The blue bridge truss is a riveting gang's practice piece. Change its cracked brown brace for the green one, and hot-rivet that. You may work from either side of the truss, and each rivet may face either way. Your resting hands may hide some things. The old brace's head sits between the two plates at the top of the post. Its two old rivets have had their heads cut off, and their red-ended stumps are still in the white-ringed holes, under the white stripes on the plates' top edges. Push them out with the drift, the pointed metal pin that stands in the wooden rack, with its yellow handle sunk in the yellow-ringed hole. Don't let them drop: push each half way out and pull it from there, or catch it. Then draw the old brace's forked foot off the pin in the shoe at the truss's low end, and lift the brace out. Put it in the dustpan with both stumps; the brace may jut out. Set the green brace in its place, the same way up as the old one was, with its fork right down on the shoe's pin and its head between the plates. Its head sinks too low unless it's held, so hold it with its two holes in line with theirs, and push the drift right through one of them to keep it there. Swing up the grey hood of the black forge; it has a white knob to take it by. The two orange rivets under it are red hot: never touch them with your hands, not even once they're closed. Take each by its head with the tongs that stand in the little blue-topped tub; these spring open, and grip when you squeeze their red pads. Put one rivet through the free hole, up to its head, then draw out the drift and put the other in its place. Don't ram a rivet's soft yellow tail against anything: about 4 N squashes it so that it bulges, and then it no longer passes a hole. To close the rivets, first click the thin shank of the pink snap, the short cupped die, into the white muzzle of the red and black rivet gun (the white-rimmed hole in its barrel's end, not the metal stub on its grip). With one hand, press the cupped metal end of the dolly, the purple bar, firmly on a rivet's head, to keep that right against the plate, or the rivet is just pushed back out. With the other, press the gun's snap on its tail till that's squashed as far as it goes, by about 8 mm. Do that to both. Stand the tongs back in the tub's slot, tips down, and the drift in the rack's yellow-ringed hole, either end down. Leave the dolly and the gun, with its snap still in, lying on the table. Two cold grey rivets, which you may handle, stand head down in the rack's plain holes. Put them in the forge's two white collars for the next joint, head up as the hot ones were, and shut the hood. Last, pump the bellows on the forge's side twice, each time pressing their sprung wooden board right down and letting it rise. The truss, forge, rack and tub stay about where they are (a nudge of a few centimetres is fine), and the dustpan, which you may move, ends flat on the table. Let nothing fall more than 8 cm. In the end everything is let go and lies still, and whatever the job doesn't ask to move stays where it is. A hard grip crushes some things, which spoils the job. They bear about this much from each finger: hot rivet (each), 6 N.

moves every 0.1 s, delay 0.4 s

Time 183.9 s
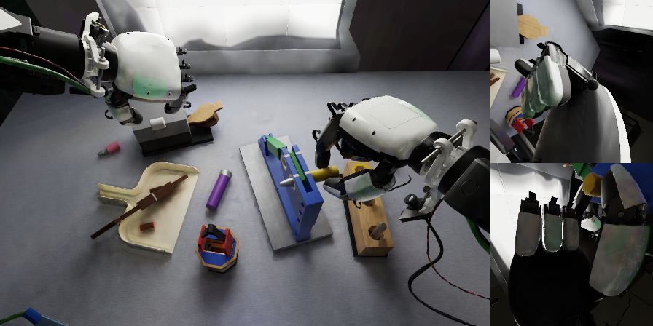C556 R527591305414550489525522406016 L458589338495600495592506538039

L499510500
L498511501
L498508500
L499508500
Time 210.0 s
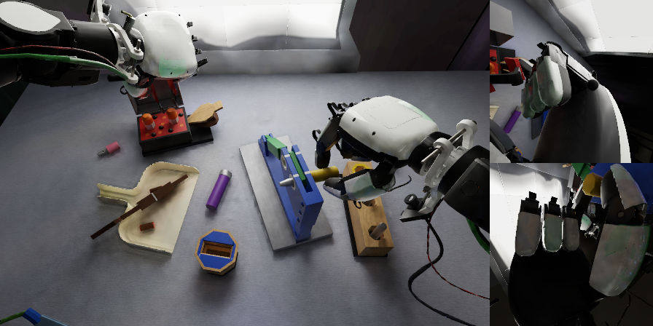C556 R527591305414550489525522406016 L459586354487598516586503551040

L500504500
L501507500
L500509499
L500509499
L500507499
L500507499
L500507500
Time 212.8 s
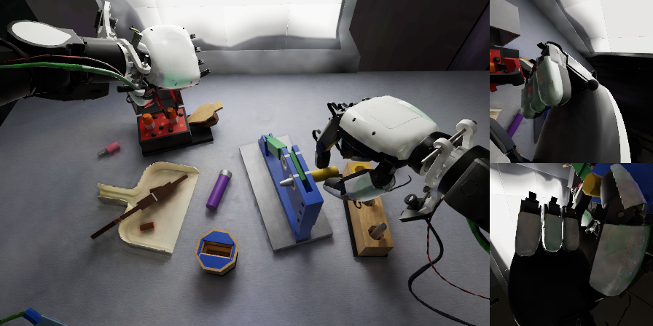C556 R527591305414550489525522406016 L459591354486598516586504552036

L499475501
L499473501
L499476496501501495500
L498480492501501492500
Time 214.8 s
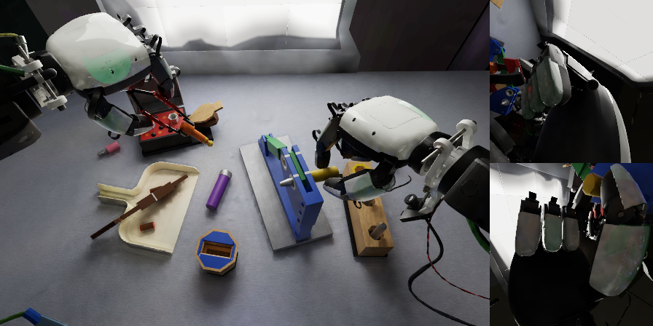C556 R527591305414550489525522406016 L465576326554584504557460572036

L515512480489493486500
L514511482489492486500
L513510483489491486500
L513509483490491486500
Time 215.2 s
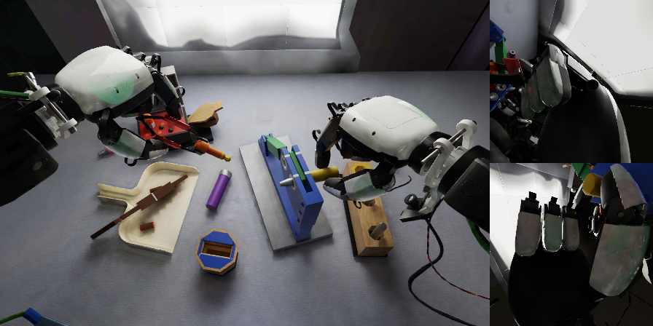C556 R527591305414550489525522406016 L469582319568573500540462584036

L513508484490491486500
L512507484490491485500
L511506485491490485500
L509505486491489487500
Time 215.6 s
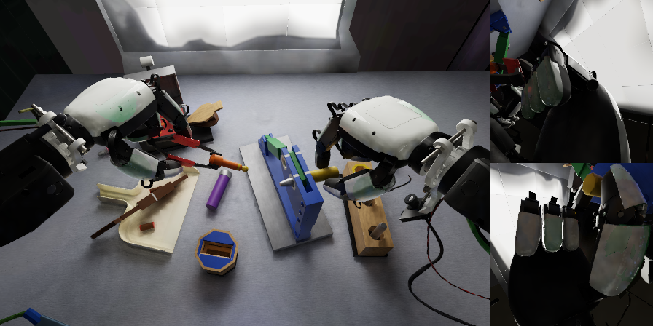C556 R527591305414550489525522406016 L473586313581559500522470593036

L508504486491489487500
L508503486492489486500
L506503487492489486500
L505503487492489487500
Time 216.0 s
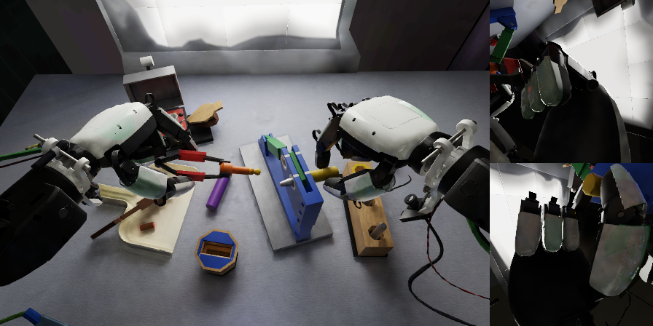C556 R527591305414550489525522406016 L476589308590543505503481598036

L504501491495493493500
L505500495498496495500
L505497498499496495500
L506498500499497497500
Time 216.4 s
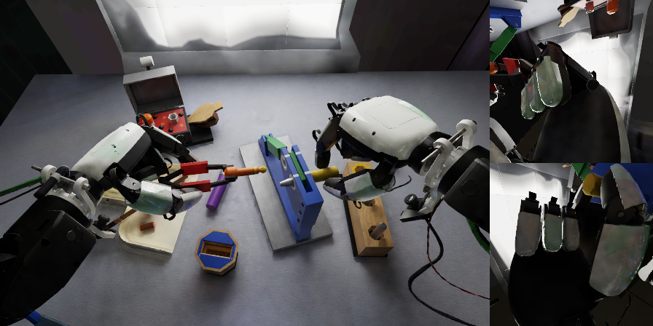C556 R527591305414550489525522406016 L478591303595528516485494599036

L509498501
L510497503
L511496504
L509496503
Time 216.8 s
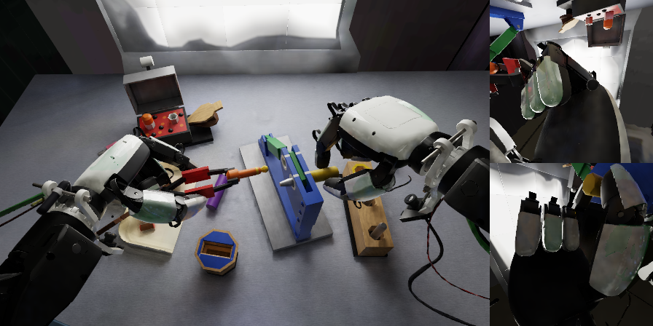C556 R527591305414550489525522406016 L479592301595523521478500598036

L505496502
L503496502
L502496502
L501496502
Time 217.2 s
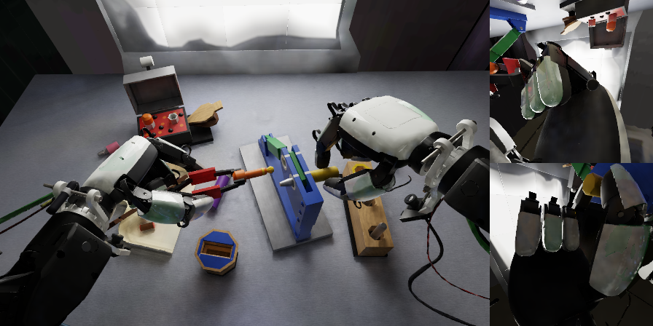C556 R527591305414550489525522406016 L481592301595523522478501597036

L501496502
L501497501
L500498501
hold
hold
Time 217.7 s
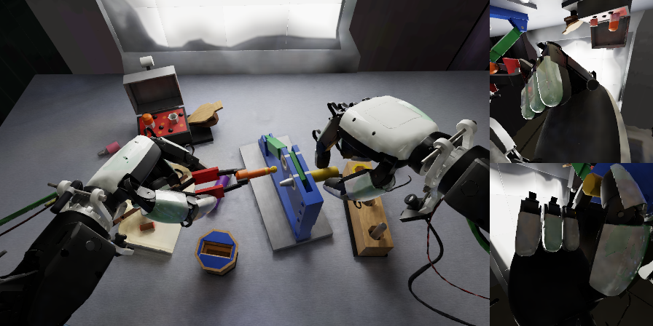C556 R527591305414550489525522406016 L482592302595523521478501597036

hold
L502499502
L503499504501500499500
L505499504501500498500
L506500503
L505500502
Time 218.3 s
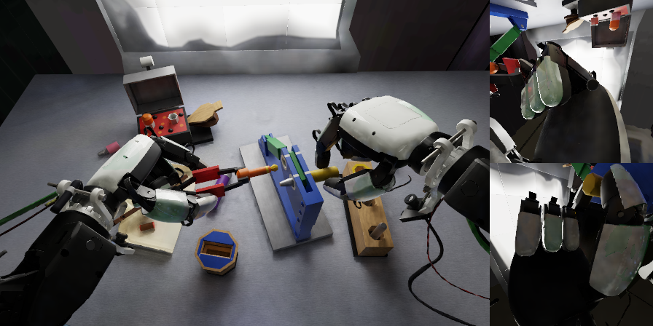C556 R527591305414550489525522406016 L482592302595522522478501597036

L504500501
L503501500
L503501500
L503501500
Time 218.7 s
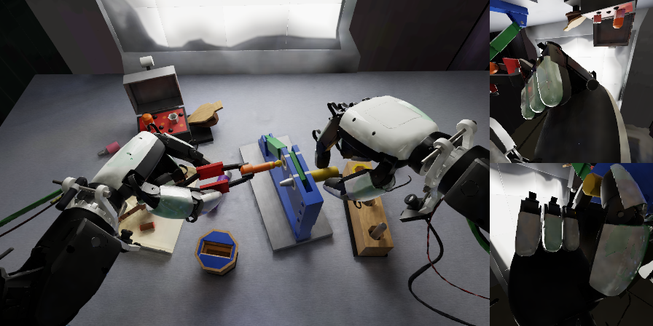C556 R527591305414550489525522406016 L484591303595520522478500597036

L503501501
L505501501
L506501501
L506501501
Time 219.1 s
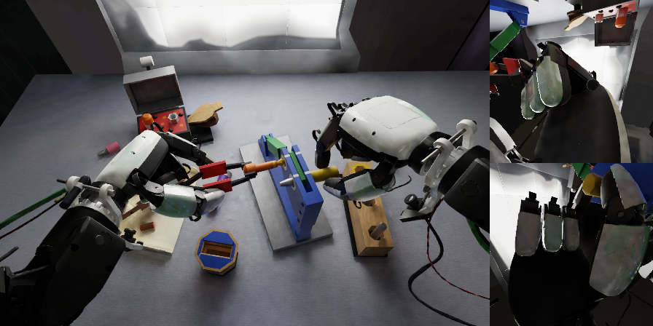C556 R527591305414550489525522406016 L485591303595520522477500597036

L506500501
L506501501
L506501501
L506501501
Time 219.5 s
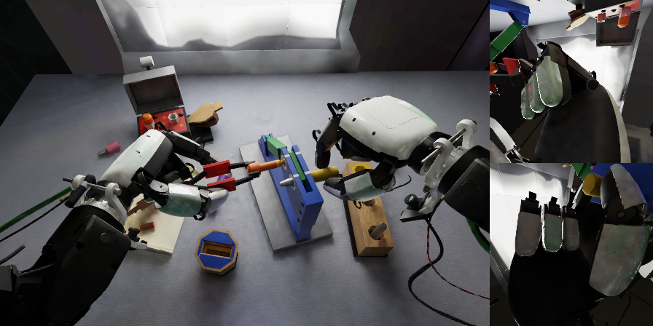C556 R527591305414550489525522406016 L487591303595520522477500597036

L506500502
L506500502
L507501502
L508501502
